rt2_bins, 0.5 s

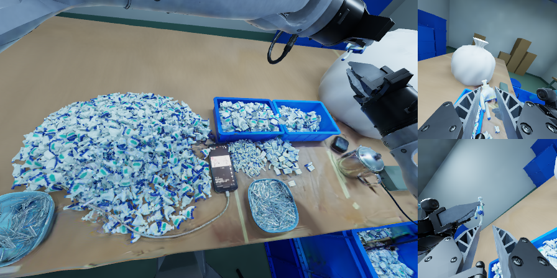R 383 -393 321, 100 7 -1, 5 -72 -69, 20. L 417 -399 354, 3 -96 -26, -95 -12 31, 25. Camera 152 -21 470, 47 -20 -86, -15 -98 15

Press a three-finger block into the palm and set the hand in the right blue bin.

0 134 78 50 148 209 91 190 128 128 128 128 128 128 255
